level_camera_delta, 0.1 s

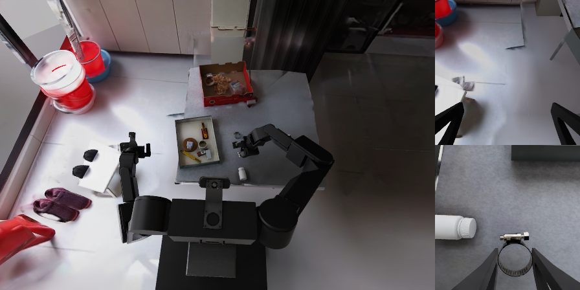R 151 1187 578, -34 94 -7, -21 -1 98, 36. L -394 1155 609, 0 62 78, 100 3 -2, 99. Camera 1255, 1 88 47, 100 -1 0

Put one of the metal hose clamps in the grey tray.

R503500500500500500464 L500500500
